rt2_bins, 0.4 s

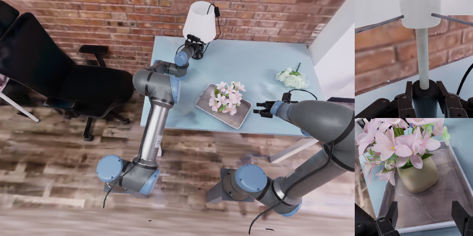R 417 -417 110, 31 85 -43, 82 -46 -33, 70. L 926 -79 122, 88 -38 -29, -41 -91 -6, 33. Camera -172 11 1047, 46 2 -89, 6 -100 1

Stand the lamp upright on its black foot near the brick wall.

0 128 128 128 128 128 128 52 128 128 128 128 128 128 57
